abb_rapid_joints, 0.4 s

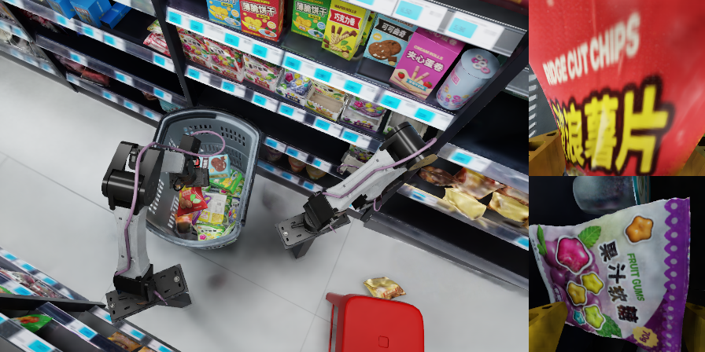R joints -85 133 15 85 -46 -106, 143 -538 -145, 76 -52 -38, 22 -34 92, 90. L joints -35 131 65 -16 -6 -17, 320 46 -228, 18 0 -98, -29 -95 -6, 75. Camera -185 -23 865, 36 -15 -92, -39 -92 0
T_ROB_R: MoveAbsJ [-84.9,132.7,15.0,84.8,-45.8,-106.0], vmax, fine, tool0;
T_ROB_R: g_MoveTo 90.2;
T_ROB_L: MoveAbsJ [-35.0,130.7,64.5,-15.7,-5.8,-17.4], vmax, fine, tool0;
T_ROB_L: g_MoveTo 75.2;

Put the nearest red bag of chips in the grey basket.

T_ROB_R: g_MoveTo 90.5;
T_ROB_L: MoveAbsJ [-36.6,158.7,77.9,-0.7,-3.2,-29.4], vmax, fine, tool0;
T_ROB_L: g_MoveTo 73.6;
